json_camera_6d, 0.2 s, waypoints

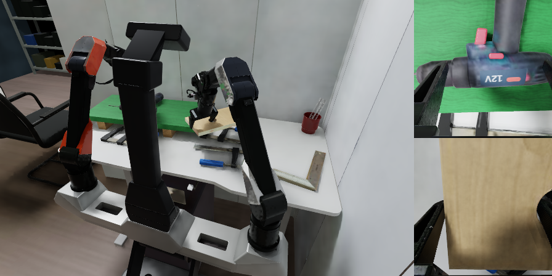R -25 -61 973, -18 56 81, 87 -29 39, 85. L -342 -216 1133, 13 46 88, 97 12 -20, 92. Camera 610, -1 -84 -55
{"right": {"position": [-0.025, -0.061, 0.973], "rotation": [-0.451, -0.779, 0.435, 0.874, -0.287, 0.392], "gripper": 0.085}, "left": {"position": [-0.342, -0.216, 1.133], "rotation": [0.199, -0.882, 0.427, 0.971, 0.121, -0.205], "gripper": 0.092}}

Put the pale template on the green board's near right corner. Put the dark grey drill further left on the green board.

{"right": {"position": [-0.067, -0.071, 0.982], "rotation": [-0.570, -0.750, 0.335, 0.777, -0.360, 0.516], "gripper": 0.043}, "left": {"position": [-0.346, -0.208, 1.135], "rotation": [0.203, -0.867, 0.455, 0.973, 0.127, -0.192], "gripper": 0.095}}
